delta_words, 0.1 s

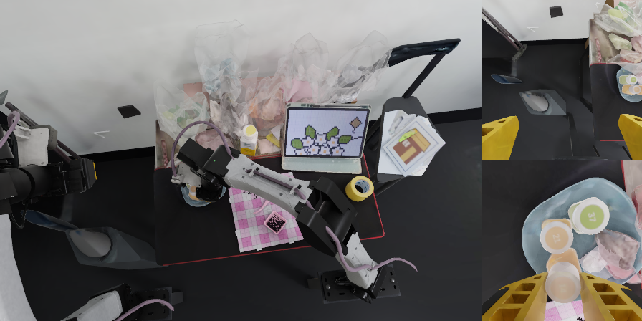R -110 814 255, -27 96 5, 17 0 99, 28. L -383 568 212, -7 88 47, 99 1 12, 94. Camera 882, -1 92 39, 100 1 0

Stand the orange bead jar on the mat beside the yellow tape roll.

R right 1 up 57 away 1 tipaway 3 tipleft 5 close 11 L right 0
